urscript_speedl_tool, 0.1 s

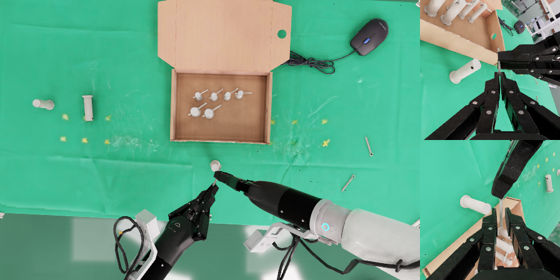R 14 761 -112, -67 72 17, -67 -69 26, 12. L -4 766 -144, 59 36 73, 67 -72 -18, 3. Camera 871, -1 100 -4, 100 1 0

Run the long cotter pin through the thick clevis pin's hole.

speedl(in_tool([-0.006, -0.001, -0.011, 0.00, 0.00, 0.00]), a=5) # right
rq_move(212) # right
speedl(in_tool([0.000, 0.000, 0.000, 0.00, 0.00, 0.00]), a=5) # left
rq_move(255) # left
